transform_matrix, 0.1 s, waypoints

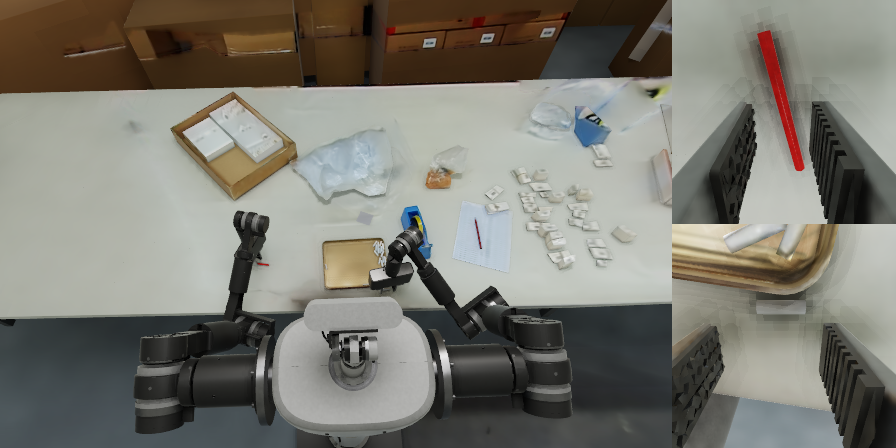R 375 -156 40, 0 1 -100, 19 -98 -1, 44. L 515 329 37, 0 1 -100, 91 -41 0, 24. Camera -161 20 1320, 54 0 -84, -3 -100 -2
right matrix: 0.983 0.186 -0.004 0.375 0.186 -0.983 0.010 -0.156 -0.002 -0.011 -1.000 0.040; gripper: 0.044
left matrix: 0.409 0.913 0.003 0.515 0.913 -0.409 0.006 0.329 0.007 0.000 -1.000 0.037; gripper: 0.024

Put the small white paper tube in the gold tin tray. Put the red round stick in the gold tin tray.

right matrix: 0.984 0.179 -0.004 0.375 0.179 -0.984 0.005 -0.155 -0.003 -0.005 -1.000 0.037
left matrix: 0.316 0.949 0.002 0.515 0.949 -0.316 0.003 0.329 0.004 0.001 -1.000 0.034; gripper: 0.023
